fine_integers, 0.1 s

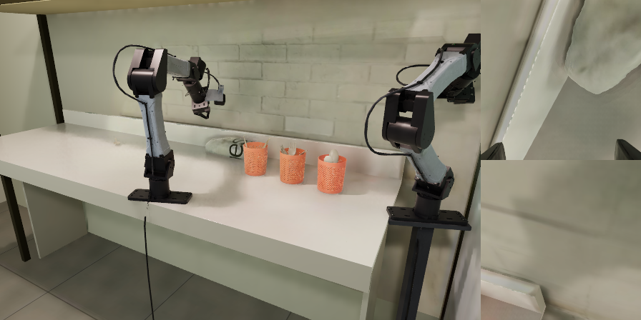R 193 -447 306, 85 -1 -53, -2 -100 -1, 98. L 403 348 209, 69 -10 -72, -72 -19 -67, 54. Camera -943 -29 478, 93 16 -33, 17 -99 -1
19254,-44705,30567,27482,-263,15168,9794,40294,34847,20909,-19601,16862,-8855,5447

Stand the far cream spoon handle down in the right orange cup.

19249,-44696,30565,27484,-258,15168,9820,48315,43649,19752,-23316,10995,-10525,5538
